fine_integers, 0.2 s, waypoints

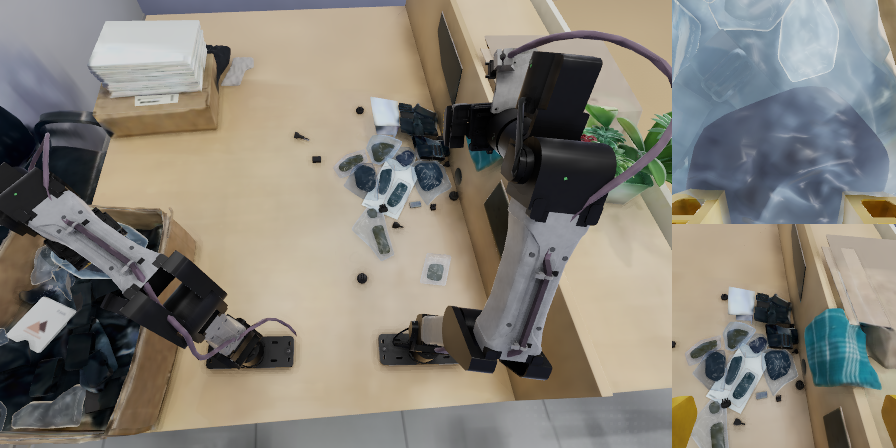R 280 -243 474, 83 -12 -54, -6 -99 14, 94. L 171 464 240, 14 22 -97, 77 -64 -4, 45. Camera -122 12 881, 47 -2 -88, -2 -100 1
28019,-24264,47409,26330,256,14198,9375,17083,46381,24004,-27023,-12508,-3273,4497

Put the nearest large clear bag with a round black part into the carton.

28019,-24264,47409,26331,245,14207,9390,15193,53773,23553,-25949,-14419,-3077,43
